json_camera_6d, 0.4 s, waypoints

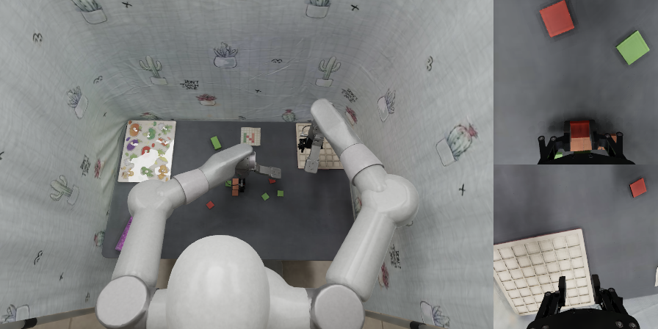R 239 -57 1183, -1 35 94, -99 -14 4, 33. L -19 75 1266, -1 35 94, -1 94 -35, 23. Camera 1223, 1 -36 -93
{"right": {"position": [0.239, -0.057, 1.183], "rotation": [-0.149, 0.924, -0.352, -0.989, -0.144, 0.040], "gripper": 0.033}, "left": {"position": [-0.019, 0.075, 1.266], "rotation": [1.000, 0.018, 0.008, -0.014, 0.936, -0.351], "gripper": 0.023}}

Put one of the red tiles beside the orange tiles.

{"right": {"position": [0.239, -0.057, 1.183], "rotation": [-0.148, 0.924, -0.352, -0.989, -0.143, 0.041], "gripper": 0.034}, "left": {"position": [-0.020, 0.076, 1.266], "rotation": [1.000, 0.018, 0.007, -0.014, 0.936, -0.351], "gripper": 0.015}}
